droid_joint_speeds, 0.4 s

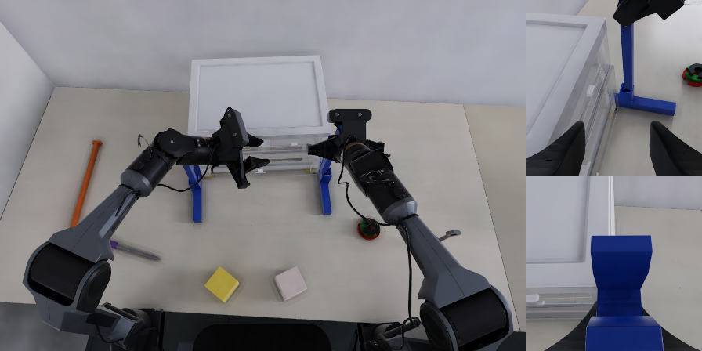R joints 16 91 -74 -18 36 30, 420 -157 249, 68 9 -72, 10 -99 -3, 16. L joints -23 97 -75 -61 46 88, 371 19 264, 31 -77 -55, -94 -33 -7, 43. Camera 10 -6 937, 41 2 -91, 5 -100 0

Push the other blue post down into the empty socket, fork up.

[-0.01, 0.01, 0.10, -0.05, -0.12, 0.04, 1.00, 0.05, 0.06, -0.11, -0.01, 0.15, -0.02, 0.54]
